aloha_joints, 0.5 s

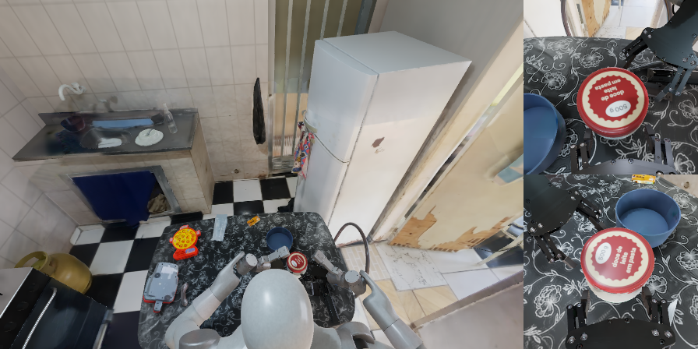R joints -26 58 3 -121 34 27 31, 359 -187 127, 48 62 -62, 79 -61 0, 70. L joints -28 24 50 -103 -17 45 -35, 381 -89 128, 20 -76 -62, -97 -26 1, 69. Camera -72 37 1257, 70 -2 -71, -4 -100 -2
[-0.492, 0.424, 0.873, -1.800, -0.292, 0.786, -0.615, 0.98, -0.462, 1.013, 0.051, -2.105, 0.596, 0.476, 0.538, 0.99]

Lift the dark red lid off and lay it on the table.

[-0.512, 0.394, 0.879, -1.782, -0.287, 0.801, -0.614, 0.99, -0.375, 0.999, -0.012, -2.102, 0.593, 0.518, 0.522, 1.00]
